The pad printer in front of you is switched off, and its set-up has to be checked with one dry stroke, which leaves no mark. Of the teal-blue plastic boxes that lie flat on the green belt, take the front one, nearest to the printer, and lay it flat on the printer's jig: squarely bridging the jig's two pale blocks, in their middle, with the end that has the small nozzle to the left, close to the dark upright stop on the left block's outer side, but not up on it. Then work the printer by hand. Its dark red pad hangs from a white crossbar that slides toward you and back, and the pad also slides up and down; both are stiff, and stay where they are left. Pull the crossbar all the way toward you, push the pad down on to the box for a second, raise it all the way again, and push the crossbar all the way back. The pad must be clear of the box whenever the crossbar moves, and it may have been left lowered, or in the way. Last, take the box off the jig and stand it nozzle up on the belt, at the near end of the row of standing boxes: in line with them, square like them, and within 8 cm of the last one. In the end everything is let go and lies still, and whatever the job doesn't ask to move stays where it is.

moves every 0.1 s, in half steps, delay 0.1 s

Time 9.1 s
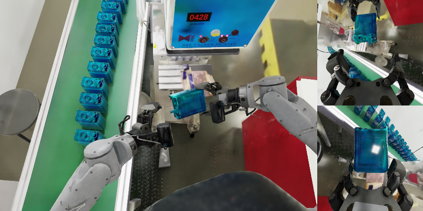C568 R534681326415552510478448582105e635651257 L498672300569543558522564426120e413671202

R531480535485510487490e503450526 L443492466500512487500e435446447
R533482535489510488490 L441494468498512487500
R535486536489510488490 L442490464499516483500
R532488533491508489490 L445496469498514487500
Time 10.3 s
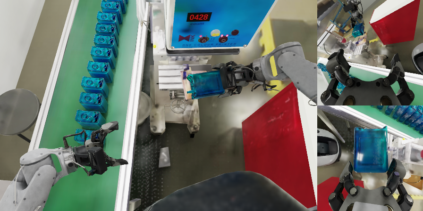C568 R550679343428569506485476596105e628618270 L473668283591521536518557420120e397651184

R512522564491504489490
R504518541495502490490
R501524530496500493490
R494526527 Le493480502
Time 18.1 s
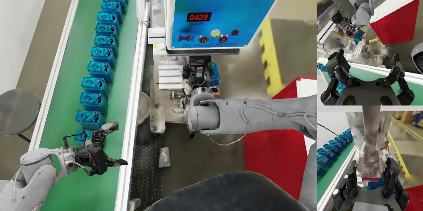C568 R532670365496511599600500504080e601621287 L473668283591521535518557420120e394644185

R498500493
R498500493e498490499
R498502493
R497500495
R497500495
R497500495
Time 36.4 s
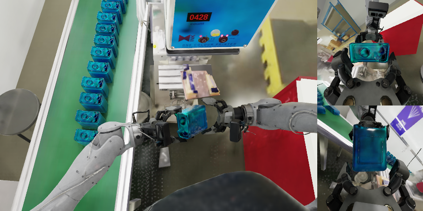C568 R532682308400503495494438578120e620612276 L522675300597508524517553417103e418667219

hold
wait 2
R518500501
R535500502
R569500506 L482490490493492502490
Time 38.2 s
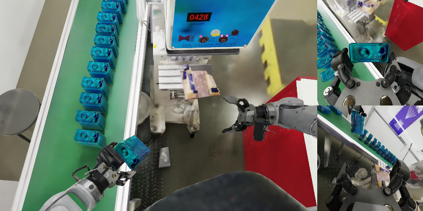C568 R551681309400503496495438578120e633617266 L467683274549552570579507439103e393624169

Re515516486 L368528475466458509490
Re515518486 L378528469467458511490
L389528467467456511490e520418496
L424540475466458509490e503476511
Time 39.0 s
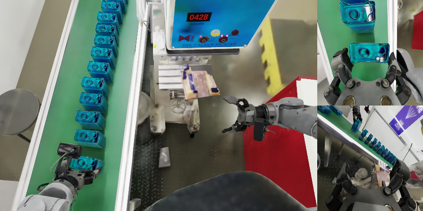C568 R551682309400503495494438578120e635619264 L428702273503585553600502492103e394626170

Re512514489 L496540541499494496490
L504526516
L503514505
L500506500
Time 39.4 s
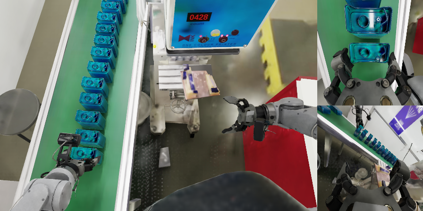C568 R551681309400503496495438578120e636620263 L428706277503585553600501493103e394640173

L501506498
L501506496
L501506496
L501506496
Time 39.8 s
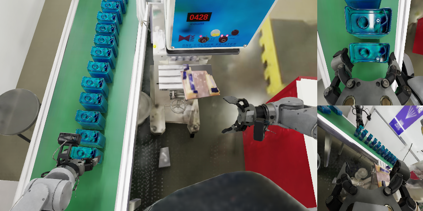C568 R551681309400503496495438578120e636620263 L428706278503585553600501493103e394640173

L501506496
L501506496
L501506496
L501506496500500500518
L501506496500500500518
L499506496498500499515
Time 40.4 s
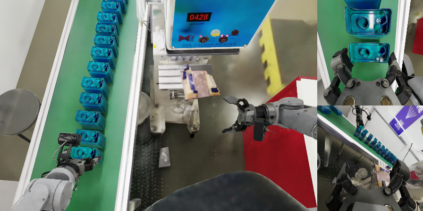C568 R551681309400503496495438578120e636621263 L428707277503585553600501493118e394640173

hold
hold
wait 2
L499490496
L499480489
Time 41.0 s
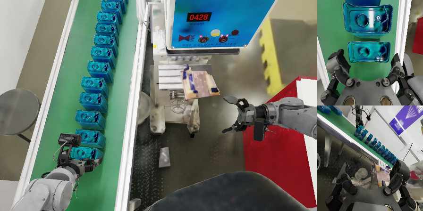C568 R551681309400503496495438578120e636621263 L428706277504585553600500493120e394637172

L499462477
L497448468
L492432458
L492424450
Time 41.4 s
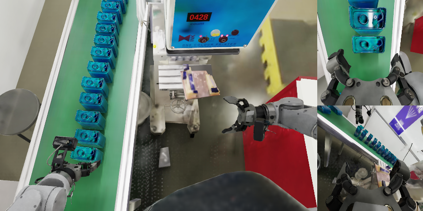C568 R551681309400503496495438578120e636621263 L428694270505584554600498493120e395618168

L492440458
L490460470
L496482486
L497494497
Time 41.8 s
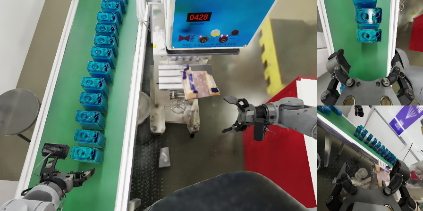C568 R551681309400503496495438578120e636621263 L427687265504585553600500493120e398600165

hold
hold
hold
hold
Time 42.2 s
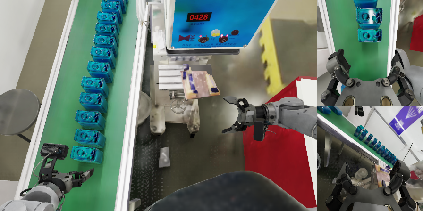C568 R551681309400503496495438578120e636621263 L427687265504585553600500493120e398599165

hold
hold
hold
hold
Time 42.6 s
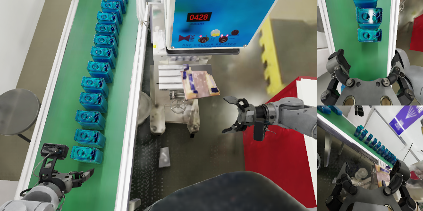C568 R551681309400503496495438578120e636621263 L427687265504585553600500493120e398599165

hold
hold
hold
hold
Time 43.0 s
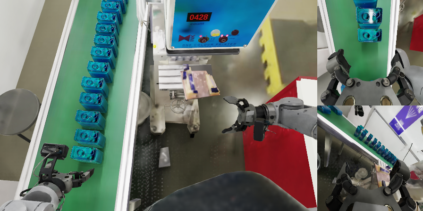C568 R551681309400503496495438578120e636621263 L427687265503585553600500493120e398599165

done
